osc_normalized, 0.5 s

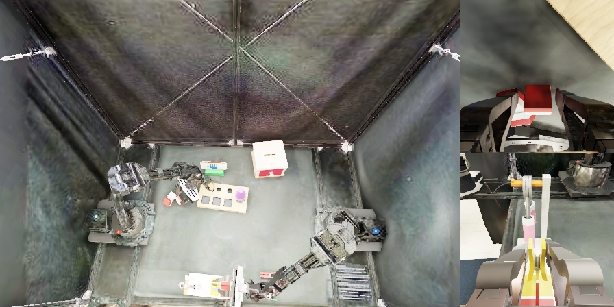R -244 65 114, 6 94 -35, 100 -7 0, 19. L 122 257 22, -28 40 -87, -82 -57 0, 45. Camera -231 -4 1239, 44 2 -90, 3 -100 -1

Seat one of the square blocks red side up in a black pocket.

[0.002, 0.000, -0.002, 0.000, 0.000, 0.000, 1.00, -0.002, 0.003, -0.003, 0.000, 0.000, 0.000, -0.71]
